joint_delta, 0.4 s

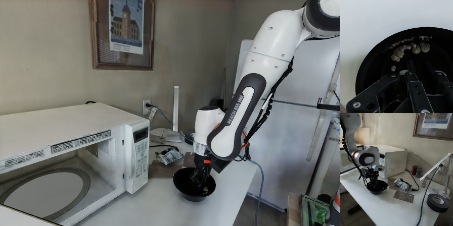R joints 10 15 -8 -149 -4 165 10, 429 6 42, 0 -4 -100, 9 99 -4, 18. Camera 197 563 522, 58 -77 -27, -79 -61 6

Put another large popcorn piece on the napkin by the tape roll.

R495540505513505525497501
